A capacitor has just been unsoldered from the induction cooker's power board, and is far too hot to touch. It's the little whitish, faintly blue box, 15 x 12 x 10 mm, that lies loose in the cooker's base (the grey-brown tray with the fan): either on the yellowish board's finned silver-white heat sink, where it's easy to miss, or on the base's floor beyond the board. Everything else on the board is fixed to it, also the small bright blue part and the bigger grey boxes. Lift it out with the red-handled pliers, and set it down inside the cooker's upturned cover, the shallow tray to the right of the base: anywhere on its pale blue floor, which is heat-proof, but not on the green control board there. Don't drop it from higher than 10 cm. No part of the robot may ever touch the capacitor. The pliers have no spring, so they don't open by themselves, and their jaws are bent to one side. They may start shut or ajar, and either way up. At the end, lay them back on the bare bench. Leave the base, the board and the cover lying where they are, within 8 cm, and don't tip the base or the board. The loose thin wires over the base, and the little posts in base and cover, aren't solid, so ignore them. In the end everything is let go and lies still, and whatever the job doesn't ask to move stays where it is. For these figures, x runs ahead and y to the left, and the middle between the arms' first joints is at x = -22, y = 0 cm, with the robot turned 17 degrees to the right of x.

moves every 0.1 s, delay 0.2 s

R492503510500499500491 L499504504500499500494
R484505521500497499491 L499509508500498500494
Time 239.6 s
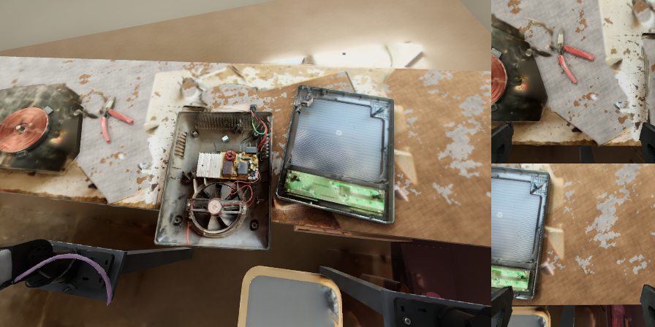C568 R610556281505588547599501488090 L390552309505587549599501487090

R477508531500496499481 L498513513500496499486
R475509537500497499485 L497516515501495499489
R477507538501498499492 L497515517501495499494
R476504537503499499489 L497515518502495499490
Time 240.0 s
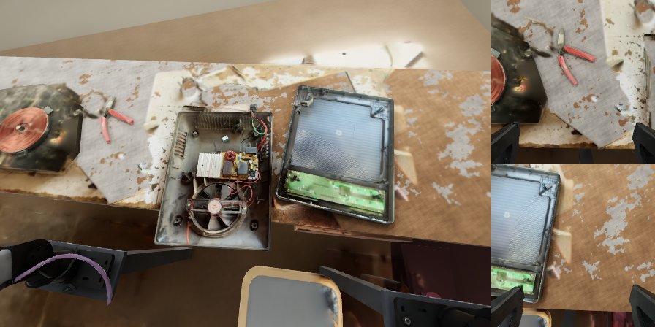C568 R604558287502589546600501493071 L390555311505587549599500489077

R475500537504499499489 L497514519502494499490
R473498536505499499494 L498514519502494499494
R471499535505498499495 L498514518502494499492
R469501533505498499495 L497514518502494499492
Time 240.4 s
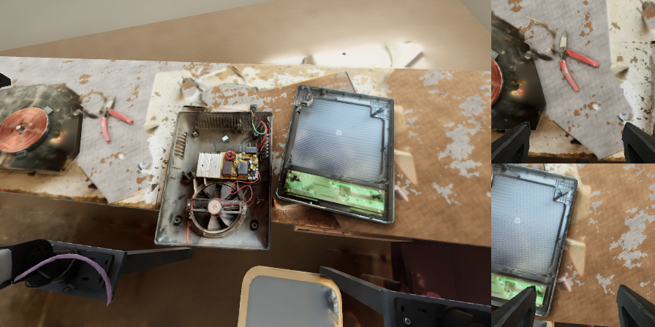C568 R595563297501590543600500498057 L389560315504587549600500493065

R468502531505498499500 L497515517502494499500
R466501530505499499500 L497516517502494499495
R465502529505499499500 L498517517502494499495
R464502528505499499500 L498516517502495499500
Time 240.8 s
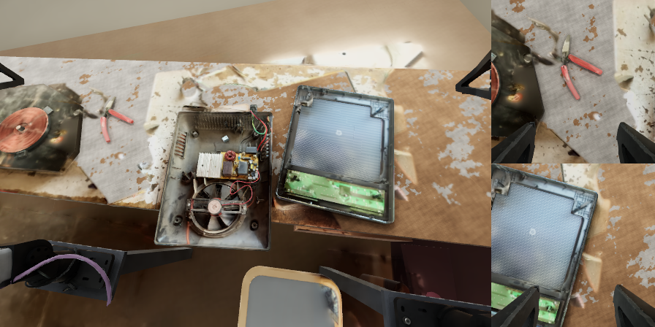C568 R586566305499590544600500503052 L388564319502587550600499497057

R463503525505499500500 L498516517502494499500
R462503523506499500500 L497516516502494499500
R462503522506499500500 L497517515502494500500
R461503520506499500500 L498518515502494500500
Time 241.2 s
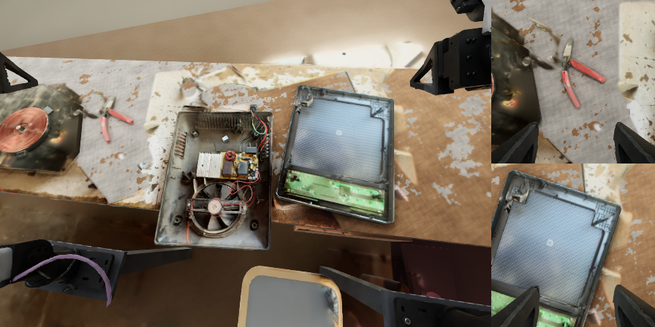C568 R572571313498589545600498507052 L388570323501586551600497503053

R460504520506499500500 L498518514502494499500
R459504518505499500500 L498518514503494499500
R458504516505499501500 L497518514503494499500
R458504514506499501500 L497518514503494499500
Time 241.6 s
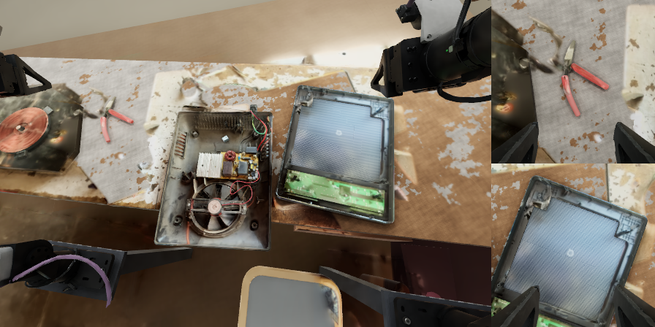C568 R559575317497589546599498512052 L387576327499586551600497507053

R458505511506499501500 L498518514503494499500
R457506510506499501500 L498518513503493499500
R456506509505500501500 L499519512502493499500
R457506509505500501500 L498518511502493499500
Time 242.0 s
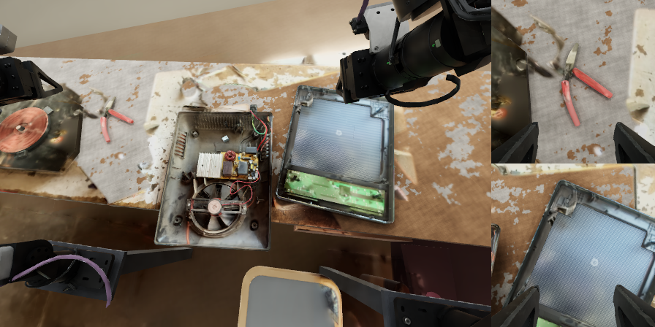C568 R546580318495588548599497516052 L387583330498585553599495512053

R457506507506500501500 L498519510503493499500
R458507504506499501500 L498520509503493499500
R458507503506499502500 L498520509503493499500
R457507501505499502500 L498519510503493499500
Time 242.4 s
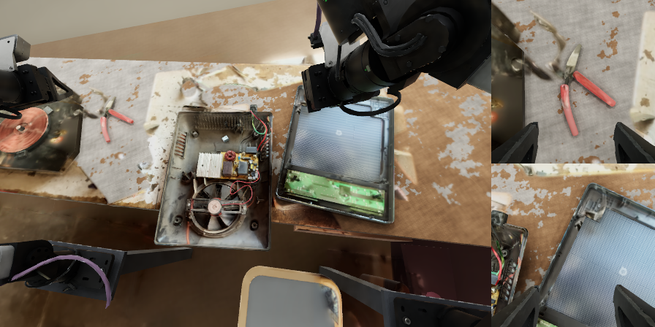C568 R532584319493587549598497519052 L387589332496585553598494517053

R456507500505499502500 L498519509503493499500
R457507498505499502500 L498519508503493499500
R457509495506499502494 L498520507503493499493
R458509493506500502494 L498521506503493499493
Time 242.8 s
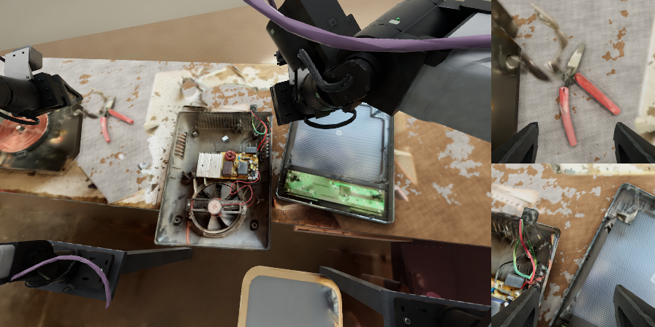C568 R519589317490586550597497523052 L387595333494584554597492523053

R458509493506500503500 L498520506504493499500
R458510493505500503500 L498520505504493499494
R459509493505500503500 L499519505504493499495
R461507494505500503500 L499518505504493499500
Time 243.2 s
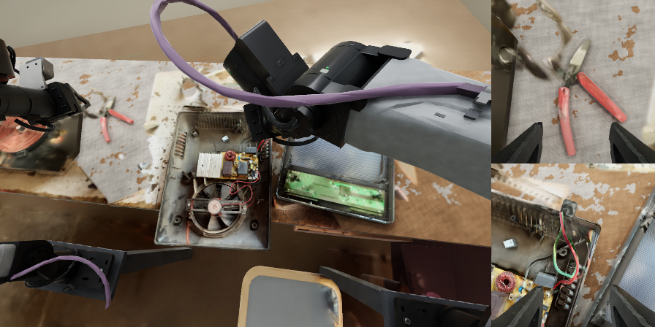C568 R506594312488585552596497527046 L386602333493583555596490528045

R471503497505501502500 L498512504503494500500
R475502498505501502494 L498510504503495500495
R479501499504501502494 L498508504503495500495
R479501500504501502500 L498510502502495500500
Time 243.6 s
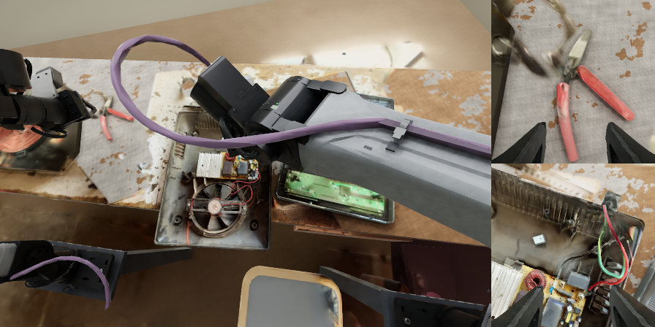C568 R495599308485584553596498529045 L386608334491582556594488532041

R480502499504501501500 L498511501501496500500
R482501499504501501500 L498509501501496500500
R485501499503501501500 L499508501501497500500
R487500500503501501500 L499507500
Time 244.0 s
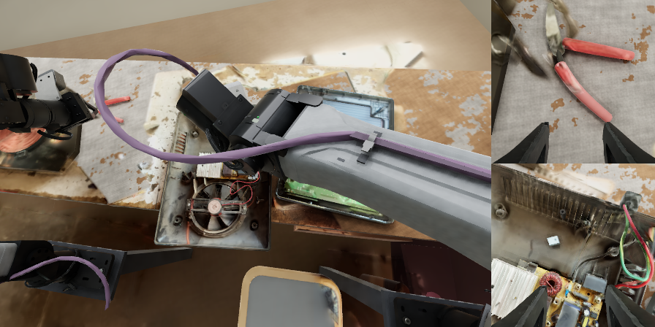C568 R490600307484583554595499530041 L386610334490581558593487535037

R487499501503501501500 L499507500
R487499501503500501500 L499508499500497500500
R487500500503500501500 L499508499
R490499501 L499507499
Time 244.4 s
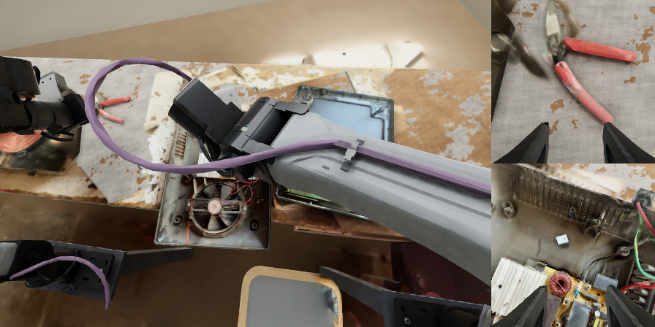C568 R487601306484582554595499530041 L386611334489580558592486536037

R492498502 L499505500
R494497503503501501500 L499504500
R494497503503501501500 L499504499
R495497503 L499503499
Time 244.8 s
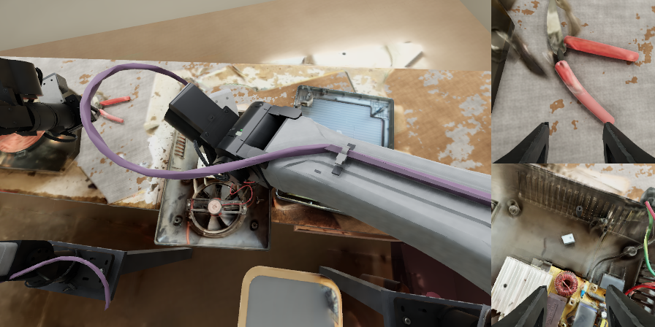C568 R486602305483582554595499531041 L386612334489580559592485537037

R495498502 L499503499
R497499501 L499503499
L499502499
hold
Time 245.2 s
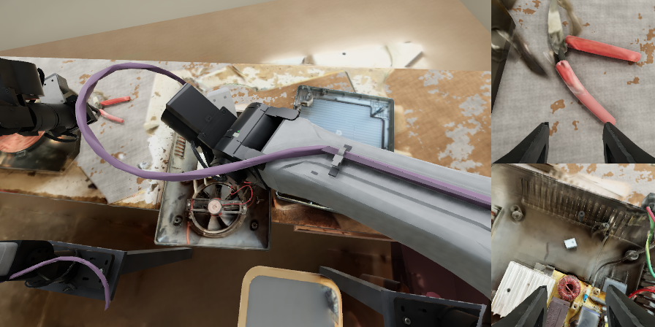C568 R485601306483581556595499530041 L386613334488580558592486538037

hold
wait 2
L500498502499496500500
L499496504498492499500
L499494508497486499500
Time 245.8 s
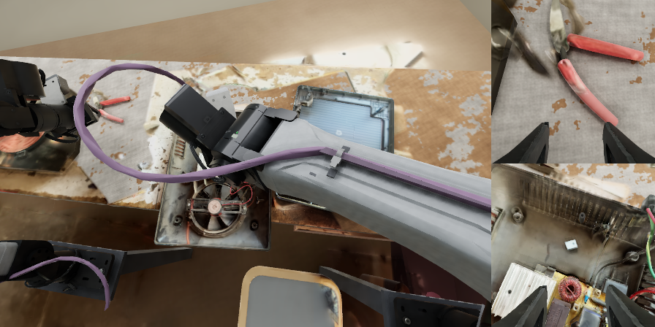C568 R484601306483580557595499530041 L386613334488581558591486538037

L497490512497481498500
L496489513497477498500
L494492509496474499500
L494496506496473500500
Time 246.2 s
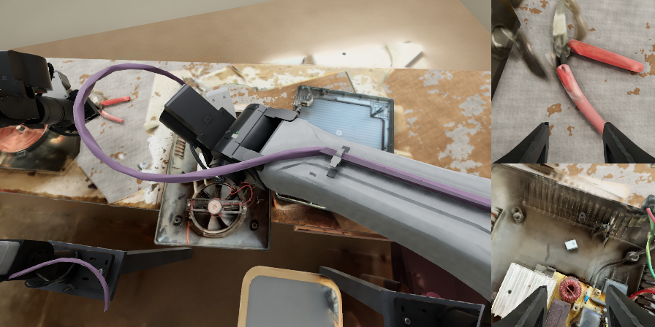C568 R484601306483580557595499530041 L387612337482582555586486549037

L494499504497473501500
L494500503498474502500
L493500502499475502500
L493499501500479502500
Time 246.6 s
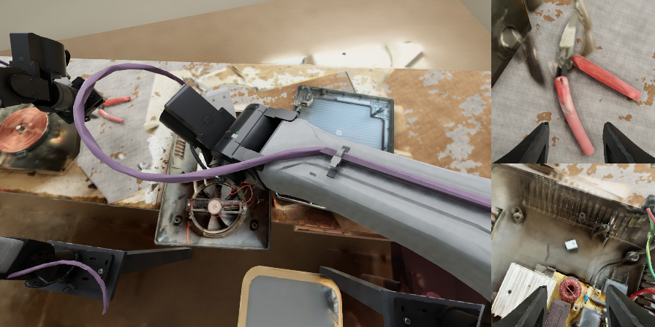C568 R484601306483580557595499530041 L387611342471583548572486568037

L494500501500481503500
L495500501501482504500
L496501503501482504500
L495499501500486504500
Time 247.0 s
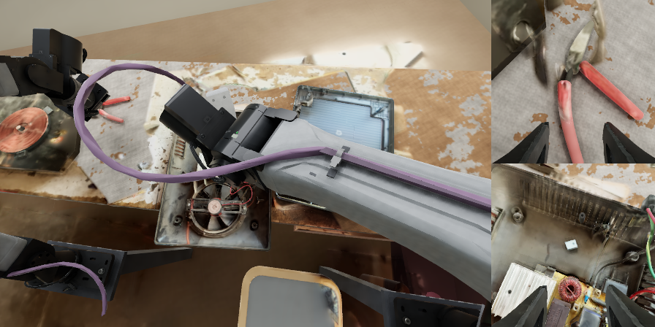C568 R484601306483580557595499530041 L387612344461582542558486580037

L494497498500490503500
L493496496499494503500
L495496496498497502500
L496496497498498502500
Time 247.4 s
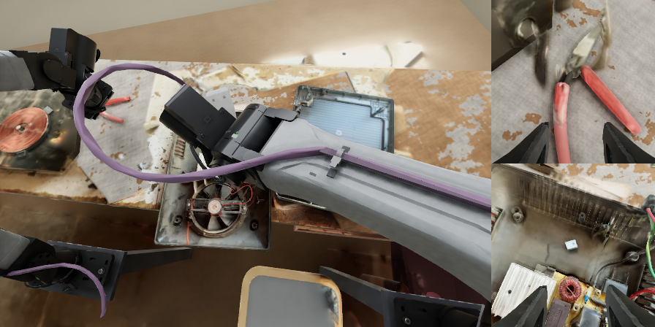C568 R484601306483580557595499530041 L387614345455581539549485586037

L496496497498499502500
L497496499
L498498499
L499499500
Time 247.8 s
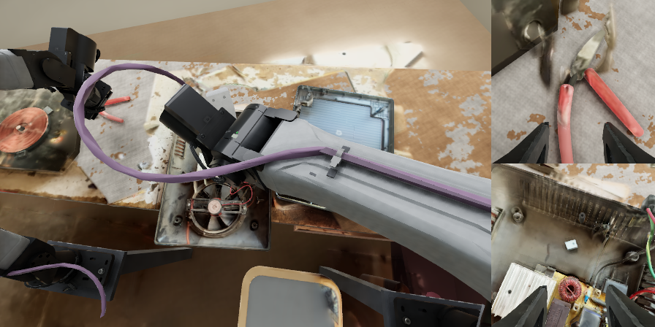C568 R484601306483580557595499530041 L386613344454580537547487587037

L499500500
hold
hold
hold
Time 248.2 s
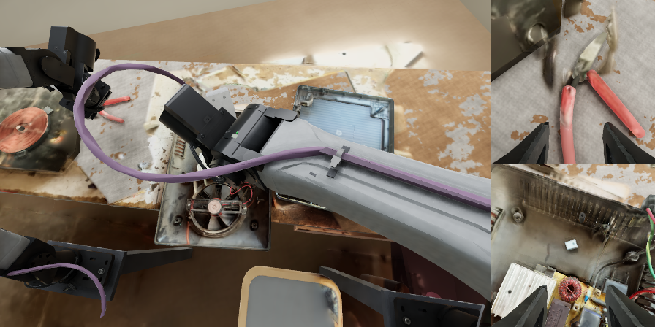C568 R484601306483580557595499530041 L386612344453580537547488588037

L500511500
L499520500
L499527500500499500500
L499528498
L499524498
L499518498
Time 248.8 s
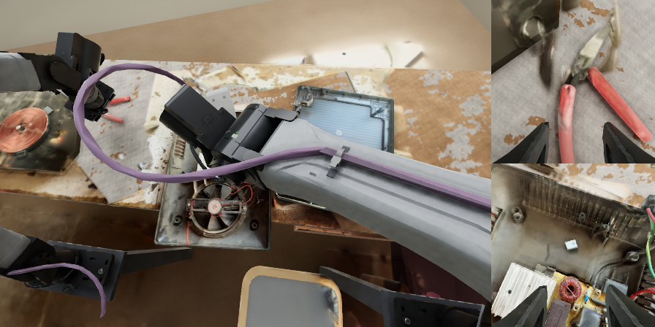C568 R484601306483580557595499530041 L386617345453580536547488588037

L499515498
L499514498
L499513497
L499513497
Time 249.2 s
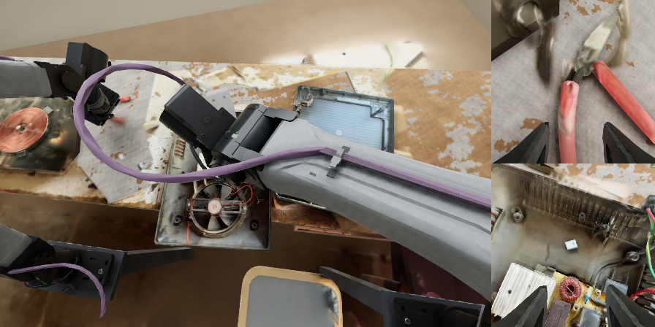C568 R484601306483580557595499530041 L386622345453580536547488588037

L499513496
L499512496
L499511495
L499509496500500500494
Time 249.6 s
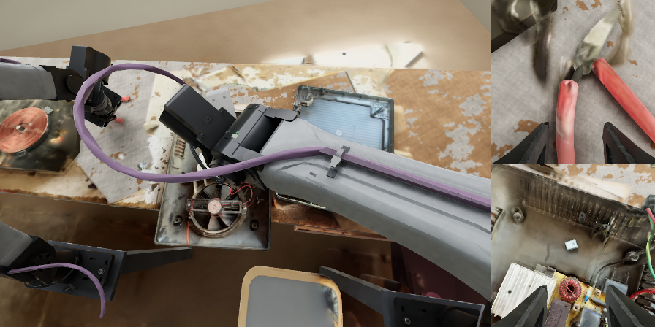C568 R484601306483580557595499530041 L386624345453580537547488588037

L499509496500500500494
L499508495499500500493
L499508495499500500495
L499507494
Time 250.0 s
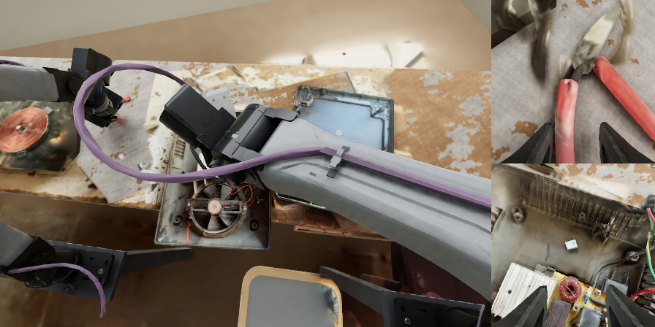C568 R484601306483580557595499530041 L386625345453580537547487587031

L499507495
L499506496
L500503498
L500501499500500500473
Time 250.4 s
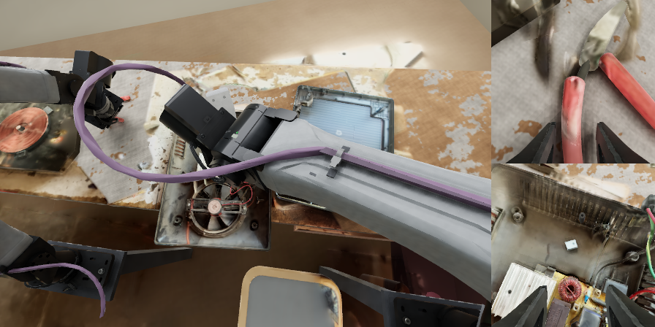C568 R484601306483580557595499530041 L386626344453580537547488588028

L500500500500500500473
L500500500500500500487
L500500500500500500487
L500500499500500500487
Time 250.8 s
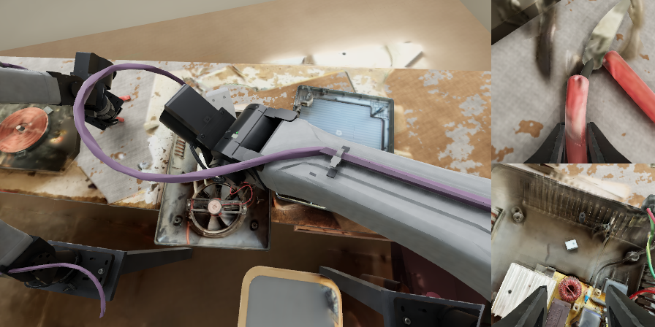C568 R484601306483580557595499530041 L386626344453580537547488588014

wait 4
L500486499
L500472499
L506459499499502500490
L512446501500504500490
L517437507503506499490
R499499499 L530440508504510498490
R498499498502500502500 L538449505502513498490
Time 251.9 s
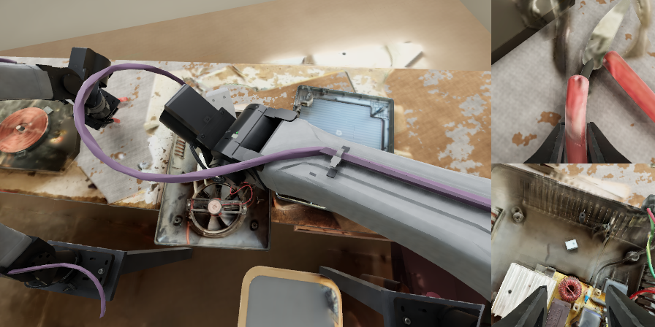C568 R484601306483580557595499530041 L386623341452582532547494588014

R498498497503499503500 L544459500499516498490
R497498495504499504500 L546463497498517498490
R494489495506498506500 L545462496499517498490
R491478495508498509500 L544460497500517497490
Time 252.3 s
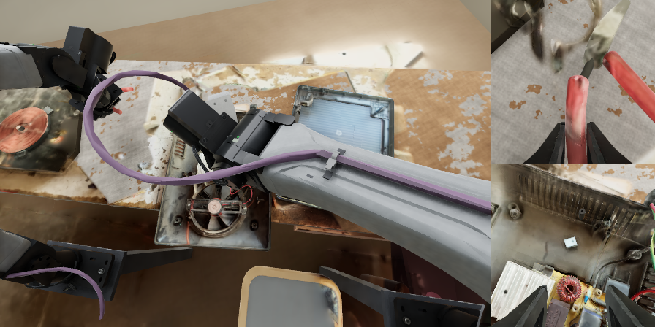C568 R485604306483581557595499530041 L395612341456582536557494582014

R490471496509498511500 L544459496501517497490
R490468497510498512500 L544459494501517497490
R491469497510498512500 L543460492501517497490
R492472496510498511500 L543461490501517497490
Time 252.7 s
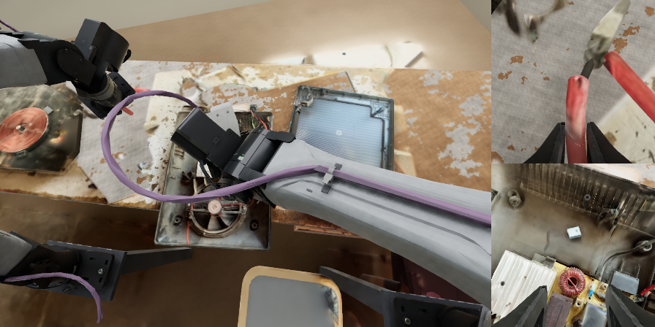C568 R485607303480579558595501532041 L410607338463585538572499570014

R493473495510498511500 L543461488500517497490
R493472496510498511500 L541462488500517496490
R494471496511498511500 L541462485500517496490
R494470496511498512500 L540462483500518496490
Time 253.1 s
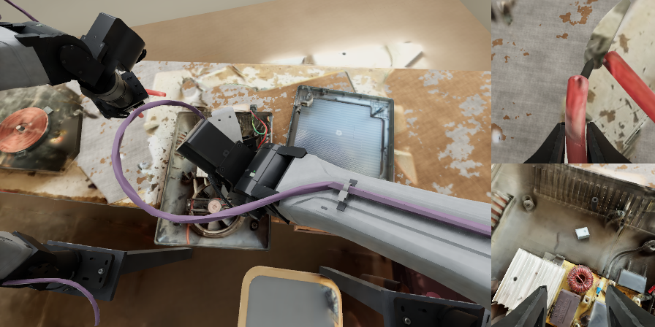C568 R484606300473575561594506534041 L423602333470587540583503556014

R495470496511499511500 L538463482501517496490
R496470495511499511500 L538462480501518496490
R497470495511499512500 L537462478500518496490
R498471494511499511500 L536462479500517496490
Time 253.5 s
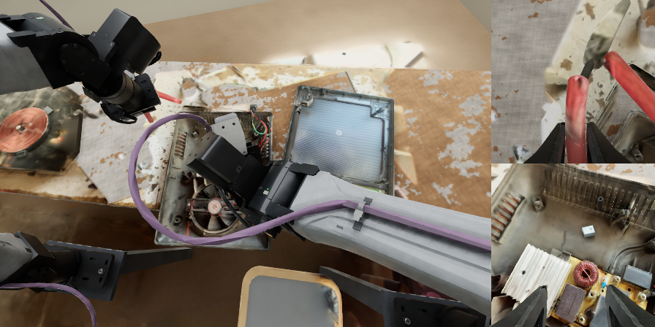C568 R484606298468570563593510536041 L434598328476588541591505542014

R499470494511499512500 L535463476500517496490
R499469494511499512500 L534464473500518496490
R500470494511499512500 L531465473500517496490
R500469494511499512500 L531473472499517496490
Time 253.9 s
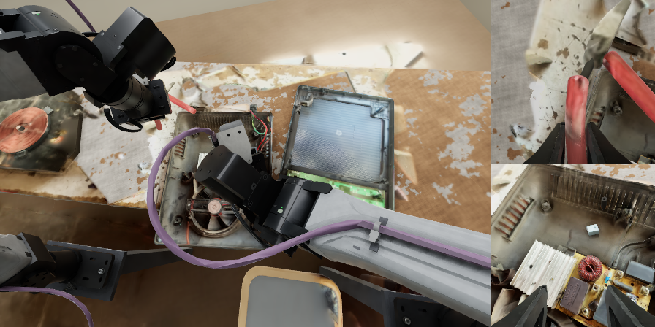C568 R485605294462564567591514539041 L446593320484590541597507523014

R501470493511499512500 L530481471499517496490
R501470493510499512500 L528487471499517495490
R501470494509500511500 L524492474499515495490
R500471496509500511500 L518495479500512495490
